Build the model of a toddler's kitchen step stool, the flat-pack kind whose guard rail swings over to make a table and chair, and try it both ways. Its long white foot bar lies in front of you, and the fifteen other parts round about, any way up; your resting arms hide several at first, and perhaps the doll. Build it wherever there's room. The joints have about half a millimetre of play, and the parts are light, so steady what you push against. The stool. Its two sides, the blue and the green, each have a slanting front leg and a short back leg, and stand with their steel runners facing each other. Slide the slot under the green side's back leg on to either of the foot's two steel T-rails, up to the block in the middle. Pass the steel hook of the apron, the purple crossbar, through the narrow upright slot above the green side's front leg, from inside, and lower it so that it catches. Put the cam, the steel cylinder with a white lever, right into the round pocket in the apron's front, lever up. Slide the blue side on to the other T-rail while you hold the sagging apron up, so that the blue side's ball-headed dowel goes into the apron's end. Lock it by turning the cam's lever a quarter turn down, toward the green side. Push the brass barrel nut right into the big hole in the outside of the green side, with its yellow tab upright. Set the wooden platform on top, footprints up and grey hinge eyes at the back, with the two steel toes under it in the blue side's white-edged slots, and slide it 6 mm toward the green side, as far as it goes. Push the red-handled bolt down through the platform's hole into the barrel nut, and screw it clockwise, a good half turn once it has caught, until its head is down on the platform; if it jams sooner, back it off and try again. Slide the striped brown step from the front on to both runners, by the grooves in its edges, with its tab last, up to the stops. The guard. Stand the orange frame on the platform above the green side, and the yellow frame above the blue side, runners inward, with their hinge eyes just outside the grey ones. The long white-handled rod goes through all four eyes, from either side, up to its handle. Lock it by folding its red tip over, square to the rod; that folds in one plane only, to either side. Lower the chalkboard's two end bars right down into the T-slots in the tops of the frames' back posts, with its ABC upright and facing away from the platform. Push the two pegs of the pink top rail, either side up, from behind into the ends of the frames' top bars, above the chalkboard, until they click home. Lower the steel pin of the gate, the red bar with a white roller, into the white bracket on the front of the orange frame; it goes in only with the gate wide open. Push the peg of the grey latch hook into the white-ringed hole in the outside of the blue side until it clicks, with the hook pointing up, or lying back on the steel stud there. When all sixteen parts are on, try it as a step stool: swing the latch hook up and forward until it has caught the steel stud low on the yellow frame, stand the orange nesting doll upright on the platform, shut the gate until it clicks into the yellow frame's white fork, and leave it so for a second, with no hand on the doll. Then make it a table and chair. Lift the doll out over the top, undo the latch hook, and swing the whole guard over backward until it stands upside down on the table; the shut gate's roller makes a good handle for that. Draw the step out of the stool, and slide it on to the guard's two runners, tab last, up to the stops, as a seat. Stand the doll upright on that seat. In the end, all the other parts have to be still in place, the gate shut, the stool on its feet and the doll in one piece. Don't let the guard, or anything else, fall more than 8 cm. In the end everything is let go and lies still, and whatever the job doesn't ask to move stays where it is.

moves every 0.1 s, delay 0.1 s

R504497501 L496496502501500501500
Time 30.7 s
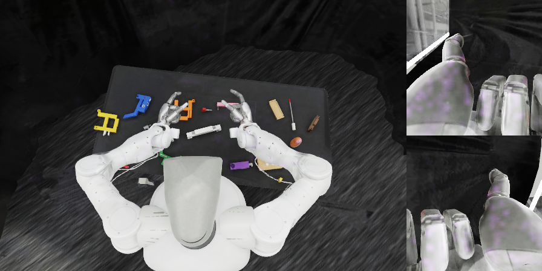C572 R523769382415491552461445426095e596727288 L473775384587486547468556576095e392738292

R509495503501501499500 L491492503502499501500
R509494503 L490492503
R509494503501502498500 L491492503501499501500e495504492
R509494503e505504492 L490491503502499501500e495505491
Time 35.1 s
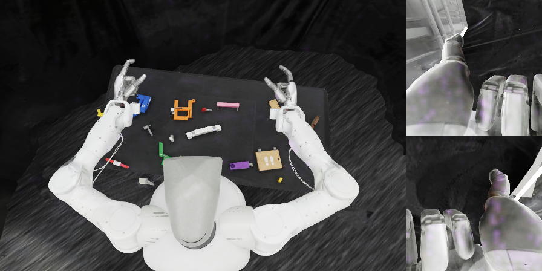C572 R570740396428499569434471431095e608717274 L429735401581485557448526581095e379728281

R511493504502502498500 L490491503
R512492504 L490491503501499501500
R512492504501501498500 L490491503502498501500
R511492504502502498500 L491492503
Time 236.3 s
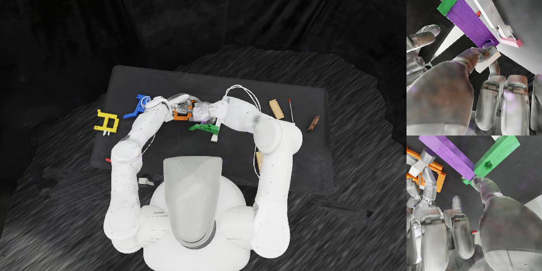C572 R494788365498598522595508471036e554688312 L490798385582553478523506597009e422742307

R503502503502499498500
R503502502
R502502502502499499500e505504501
R502502503e505504501
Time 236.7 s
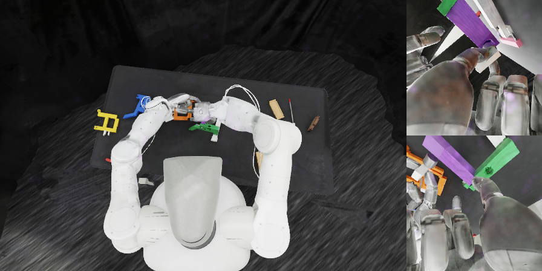C572 R495789366500597525596506473036e553688312 L490798385582553478523506597009e422742307

R502502502501499499500
R502502502501499498500
hold
R501501501501500499500
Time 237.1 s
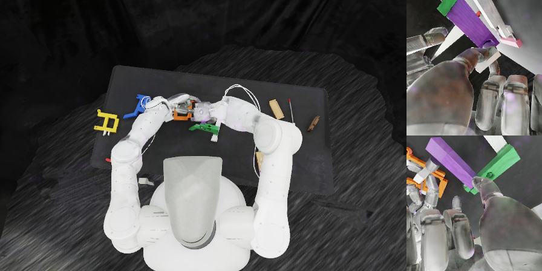C572 R496790367502596526597505474036e554689312 L490798385582553478523506597009e422742307

R502501502502499499500
R502501502502499498500
R502502502e504504500
R502502503502499499500e506505501
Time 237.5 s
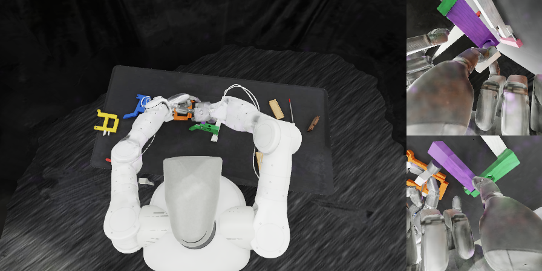C572 R497790368504596528597504476036e554689312 L490798385582553478523506597009e422742307

R502502502
hold
hold
hold
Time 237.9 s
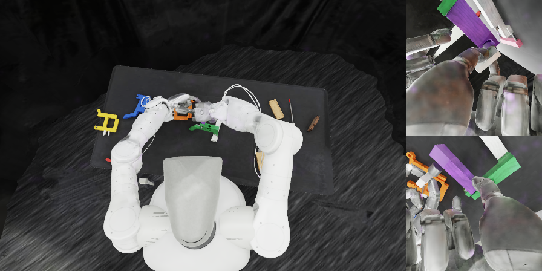C572 R498791368504595530597503476036e555690312 L490798385582553478523506597009e422742307

hold
R501503502499501501500
R502506503497502502500
R501509502498502501500
R500509502
R501508502
